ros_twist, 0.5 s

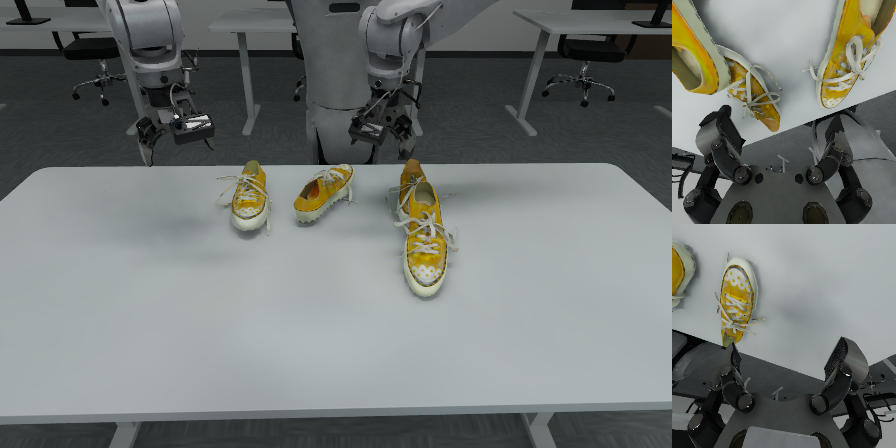R 411 -322 180, 6 3 -100, 53 -85 0, 119. L 316 81 149, -2 0 -100, -52 -86 1, 116. Camera 1121 -27 559, -80 1 -60, 1 100 1

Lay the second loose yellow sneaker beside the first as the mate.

right_twist: {linear: {x: -0.065, y: 0.139, z: -0.031}, angular: {x: 0.10, y: -0.08, z: 1.08}}
right_gripper: {position: 0.120}
left_twist: {linear: {x: 0.082, y: 0.227, z: 0.082}, angular: {x: 0.00, y: 0.00, z: 0.00}}
left_gripper: {position: 0.117}
